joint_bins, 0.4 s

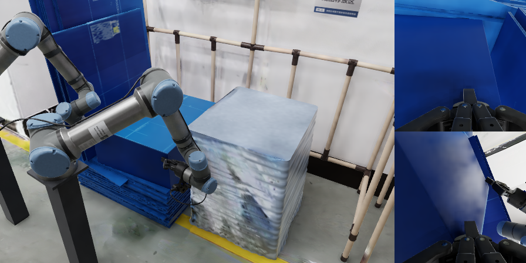R joints -122 -159 -90 -99 157 34, 449 -453 489, 16 98 -8, -90 18 40, 0. L joints -128 -140 -103 -182 -117 -45, 402 -16 491, 58 14 -81, -22 98 1, 0. Camera -507 -1305 1463, 70 48 -54, 57 -82 1

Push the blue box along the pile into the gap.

130 129 129 128 130 127 0 131 128 132 123 129 126 0
